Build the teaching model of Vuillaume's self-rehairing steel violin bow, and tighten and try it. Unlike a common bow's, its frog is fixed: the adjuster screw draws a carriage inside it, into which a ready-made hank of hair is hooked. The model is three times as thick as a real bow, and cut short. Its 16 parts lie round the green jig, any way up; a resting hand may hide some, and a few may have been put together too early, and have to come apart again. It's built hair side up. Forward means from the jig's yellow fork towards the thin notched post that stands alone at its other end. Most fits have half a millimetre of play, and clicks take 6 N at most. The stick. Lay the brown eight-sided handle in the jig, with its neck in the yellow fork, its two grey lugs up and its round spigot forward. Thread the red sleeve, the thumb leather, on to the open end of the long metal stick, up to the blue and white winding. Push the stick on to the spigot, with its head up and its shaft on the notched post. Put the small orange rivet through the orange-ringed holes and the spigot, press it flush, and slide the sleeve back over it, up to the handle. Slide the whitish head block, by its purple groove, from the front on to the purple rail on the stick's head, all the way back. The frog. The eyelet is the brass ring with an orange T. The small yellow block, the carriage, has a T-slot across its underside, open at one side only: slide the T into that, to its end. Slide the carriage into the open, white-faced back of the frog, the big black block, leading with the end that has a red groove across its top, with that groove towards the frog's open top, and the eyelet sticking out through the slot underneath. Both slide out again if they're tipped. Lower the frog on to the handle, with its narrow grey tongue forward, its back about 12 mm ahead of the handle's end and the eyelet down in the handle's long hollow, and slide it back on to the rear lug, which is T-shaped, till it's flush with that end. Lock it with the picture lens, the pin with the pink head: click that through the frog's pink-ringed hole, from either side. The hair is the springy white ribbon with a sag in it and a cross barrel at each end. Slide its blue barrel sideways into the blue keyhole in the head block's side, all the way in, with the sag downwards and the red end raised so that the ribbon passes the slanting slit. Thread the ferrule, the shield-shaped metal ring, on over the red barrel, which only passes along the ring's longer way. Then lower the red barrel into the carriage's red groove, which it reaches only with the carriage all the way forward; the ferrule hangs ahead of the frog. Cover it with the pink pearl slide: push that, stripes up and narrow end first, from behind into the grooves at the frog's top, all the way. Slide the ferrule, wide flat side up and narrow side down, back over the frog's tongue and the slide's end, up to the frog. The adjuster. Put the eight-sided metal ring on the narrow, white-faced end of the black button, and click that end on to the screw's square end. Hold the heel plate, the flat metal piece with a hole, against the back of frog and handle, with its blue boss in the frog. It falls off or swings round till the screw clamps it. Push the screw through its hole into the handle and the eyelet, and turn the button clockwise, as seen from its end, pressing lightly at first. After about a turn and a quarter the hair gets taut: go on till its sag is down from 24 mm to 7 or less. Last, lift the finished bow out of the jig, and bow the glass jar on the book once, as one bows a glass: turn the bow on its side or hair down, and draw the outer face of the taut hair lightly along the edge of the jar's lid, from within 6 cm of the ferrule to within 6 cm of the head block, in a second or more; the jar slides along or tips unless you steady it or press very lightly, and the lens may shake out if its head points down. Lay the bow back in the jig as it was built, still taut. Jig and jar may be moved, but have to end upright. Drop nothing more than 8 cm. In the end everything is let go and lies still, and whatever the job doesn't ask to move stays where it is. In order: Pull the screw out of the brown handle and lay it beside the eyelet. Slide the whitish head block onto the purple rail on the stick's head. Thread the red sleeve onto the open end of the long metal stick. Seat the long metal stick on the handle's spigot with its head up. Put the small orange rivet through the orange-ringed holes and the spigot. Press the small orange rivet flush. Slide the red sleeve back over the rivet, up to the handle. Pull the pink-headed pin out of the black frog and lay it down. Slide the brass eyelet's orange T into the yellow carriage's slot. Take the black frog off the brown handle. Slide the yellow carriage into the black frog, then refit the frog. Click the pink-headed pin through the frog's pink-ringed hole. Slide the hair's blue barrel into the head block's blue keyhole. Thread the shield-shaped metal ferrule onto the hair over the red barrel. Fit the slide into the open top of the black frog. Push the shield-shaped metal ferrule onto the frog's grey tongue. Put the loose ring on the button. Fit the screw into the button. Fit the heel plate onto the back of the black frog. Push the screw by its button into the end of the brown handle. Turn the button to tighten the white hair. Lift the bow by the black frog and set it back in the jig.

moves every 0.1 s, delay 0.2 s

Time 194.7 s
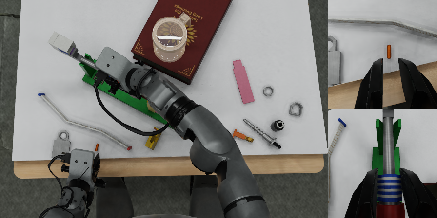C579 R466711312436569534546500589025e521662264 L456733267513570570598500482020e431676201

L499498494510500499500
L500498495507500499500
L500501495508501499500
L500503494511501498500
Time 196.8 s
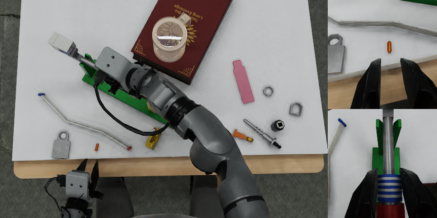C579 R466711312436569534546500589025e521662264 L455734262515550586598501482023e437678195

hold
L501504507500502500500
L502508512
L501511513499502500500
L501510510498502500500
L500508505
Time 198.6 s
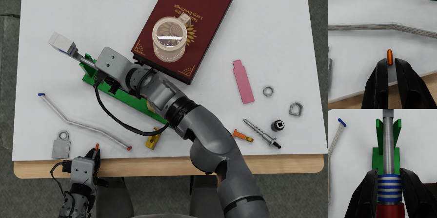C579 R466711312436569534546500589025e521662264 L457739270519550584597501478005e439683201

hold
L500500502
L500499502
hold
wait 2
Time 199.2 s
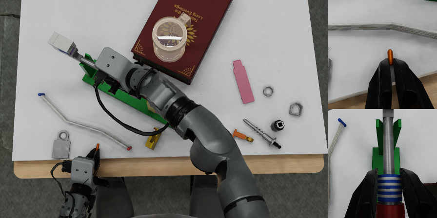C579 R466711312436569534546500589025e521662264 L457739270519550584598501478005e438682201

L499487501
L499475501
L504471505498501493496
L508475509496502486496
L510479510494503481496
L510481510494503480496
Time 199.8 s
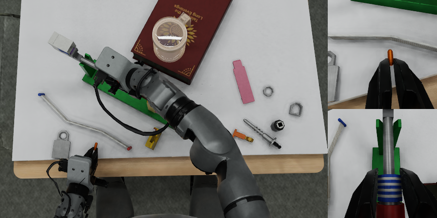C579 R466711312436569534546500589025e521662264 L458731270523551583597493477005e434678200

L509482511494502479496
L509483511493502479496
L509485511493502479496
L509486511493503480496
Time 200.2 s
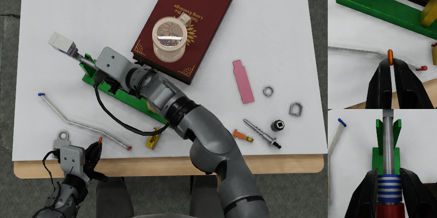C579 R466711312436569534546500589025e521662264 L462726273538551577592468476005e431676202

L509487511494502480496
L507488511493502480496
L506490511493502480496
L507491512493502480496
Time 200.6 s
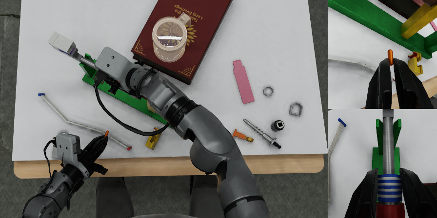C579 R466711312436569534546500589025e521662264 L466722276552546572581447476005e429676206

L506492513493502480496
L507492513493502480496
L508492514492501480496
L509493514492501480496
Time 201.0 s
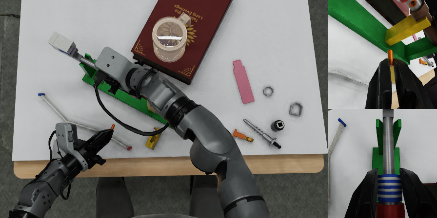C579 R466711312436569534546500589025e521662264 L470719280565538566565427478005e429677212

L509493514492502479496
L508494515493502479496
L508494516492502480496
L509494517492501480496
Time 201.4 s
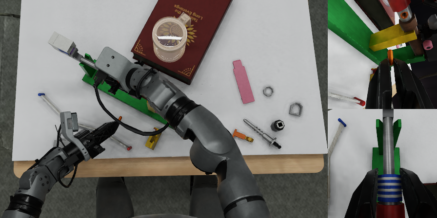C579 R466711312436569534546500589025e521662264 L475716285576525560542410485005e431680220

L509493517493501481496
L507494516494501483496
L504494514495501486496
L503495512496500489496
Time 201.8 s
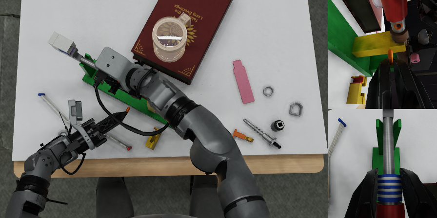C579 R466711312436569534546500589025e521662264 L479714290582514556523403491005e434682228

L503495511497500491496
L503494511498500492496
L502494511498500492496
L502495510498500493496
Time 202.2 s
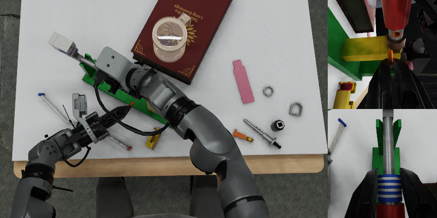C579 R466711312436569534546500589025e521662264 L481713293584506554509400497005e438682235

L502495510498500493496
L501496508499500496496
L499497506
L499496504
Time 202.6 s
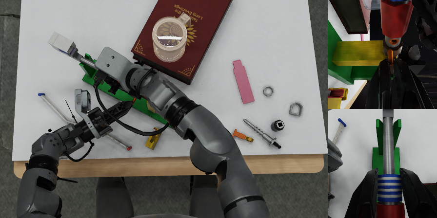C579 R466711312436569534546500589025e521662264 L482713295585501553501400500005e440682239

L500495504
L500494505
L499494505
L499494505
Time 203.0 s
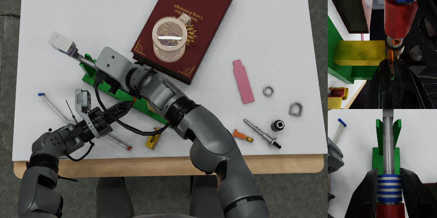C579 R466711312436569534546500589025e521662264 L482713295585502553502400501005e440682239

L499494505
L499494505
L499494505
L499494505
L499494505
L499495505
L499496504
L499497503
L499498502
